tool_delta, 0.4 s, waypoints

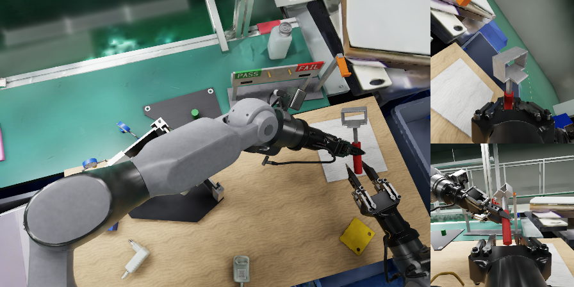R 340 662 144, -38 10 92, 92 5 38, 36. L 339 636 173, 92 39 -10, 27 -79 -55, 18. Camera 768, 0 96 29, 100 0 0

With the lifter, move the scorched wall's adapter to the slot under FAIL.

R501502499500500500495 L500500500500500500482
